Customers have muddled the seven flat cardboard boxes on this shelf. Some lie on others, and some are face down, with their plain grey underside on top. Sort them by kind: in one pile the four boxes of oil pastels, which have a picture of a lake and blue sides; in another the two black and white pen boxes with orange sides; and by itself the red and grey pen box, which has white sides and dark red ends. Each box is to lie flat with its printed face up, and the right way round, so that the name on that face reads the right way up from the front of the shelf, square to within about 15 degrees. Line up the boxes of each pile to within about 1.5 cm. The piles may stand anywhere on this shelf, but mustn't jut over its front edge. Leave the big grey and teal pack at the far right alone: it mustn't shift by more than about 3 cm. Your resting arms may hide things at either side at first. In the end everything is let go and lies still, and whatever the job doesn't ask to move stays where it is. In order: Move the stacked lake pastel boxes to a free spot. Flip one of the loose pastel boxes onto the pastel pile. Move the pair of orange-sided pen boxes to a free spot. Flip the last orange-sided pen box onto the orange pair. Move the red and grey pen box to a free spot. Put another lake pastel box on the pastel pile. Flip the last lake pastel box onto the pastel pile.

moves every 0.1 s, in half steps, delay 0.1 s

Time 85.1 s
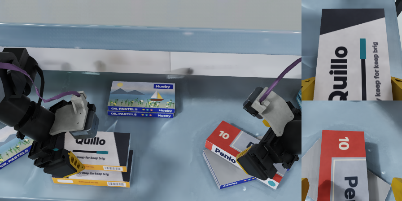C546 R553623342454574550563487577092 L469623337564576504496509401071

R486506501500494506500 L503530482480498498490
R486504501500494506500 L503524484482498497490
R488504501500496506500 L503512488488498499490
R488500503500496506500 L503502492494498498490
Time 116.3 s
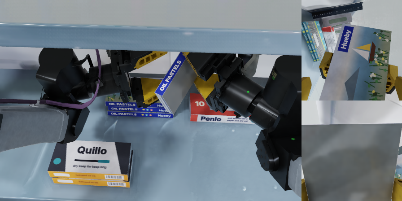C546 R516589359430494572526591533084 L508590360598486514488402484092

R512498501480506522490 L515474493508510495500
R510498501485504515490 L514476495508508495500
R508498501491502509490 L512480497506508496500
R506498502496502504490 L508480497506506498500
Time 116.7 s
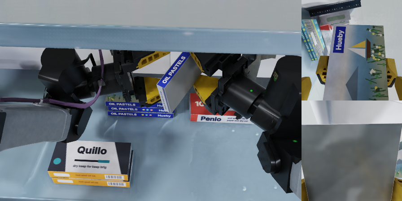C546 R517589359433494574517596523084 L509589359598485512487402483092

R506498502 L508480497506506498500
R506496502 L508480497506506498500
R504496502 L508480497506506498500
R502496500 L506484498504504498500
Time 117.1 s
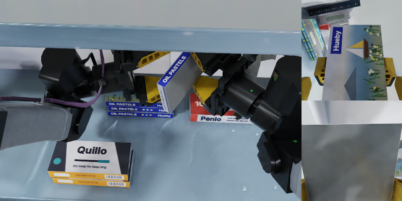C546 R517589359433494574516596522084 L509588359598484511487403482092

L504492498
hold
hold
hold
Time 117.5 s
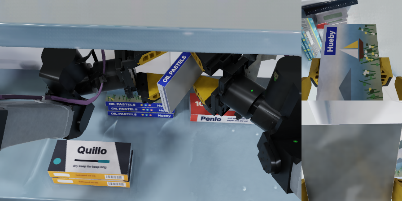C546 R517589359433494574516596522084 L510587359598484509485403481092

hold
L504504500
L510506495498502500500
L513510493498504500500
L510508495
L504506500
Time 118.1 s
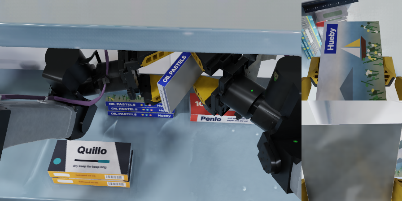C546 R517589359433494574516596522084 L511587358598484507485403482092

hold
hold
hold
L500500500
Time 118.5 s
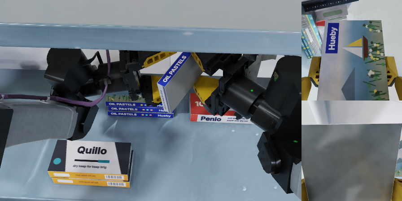C546 R517589359433494574516596522084 L512588358598484507485403482092

L502502498502500500500
L508502493502502500500
L511502489
L513502487502504502500
L513502487502504502500
L511502489502504502500
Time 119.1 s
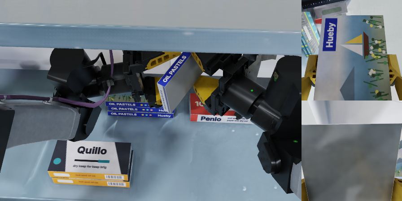C546 R517589359433494574516596522084 L514588356599484504485403482092

L513502487
L509502491
L504502496
hold
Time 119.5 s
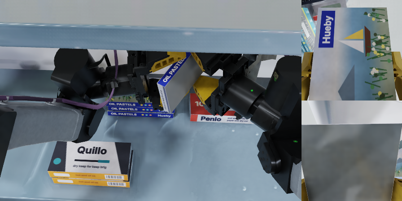C546 R517589359433494574516596522084 L516588354599484502484403482092

hold
hold
L498502500502500500460
L498502502500500500460
L498500500500500500460
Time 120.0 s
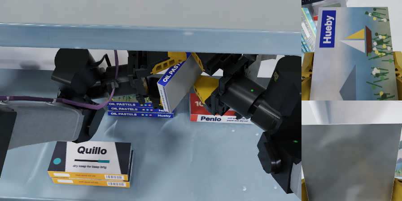C546 R517588359433494574516596522084 L516588354599484502484403481084

L498500500500500500460
L498500500500500500460
R500500502500500500514
R500500502500500500509
